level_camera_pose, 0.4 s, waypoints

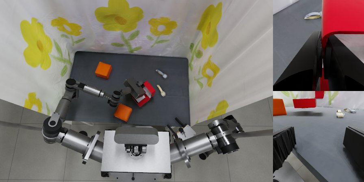R 264 1279 155, -62 14 77, 78 0 63, 72. L 53 1171 420, 59 67 45, 61 -1 -79, 2. Camera 1301, 0 95 30, 100 0 0
R566820289438514577578500563072 L513793355559567545561499421002

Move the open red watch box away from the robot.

L508793358556567549567499426000
